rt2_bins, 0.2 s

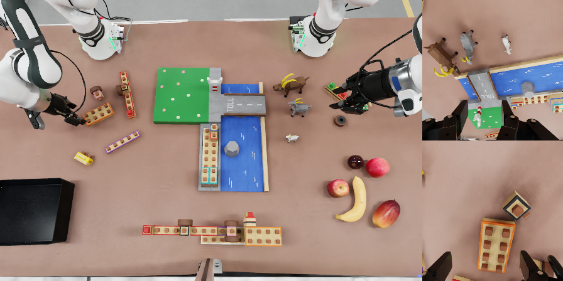R 398 -534 89, -14 24 -96, -79 -61 -4, 89. L 468 417 333, -21 -43 -88, 95 -30 -8, 49. Camera 855 34 1047, -33 -1 -94, 0 100 -2

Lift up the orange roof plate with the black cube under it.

0 122 117 122 126 132 116 1 128 128 128 128 128 128 118
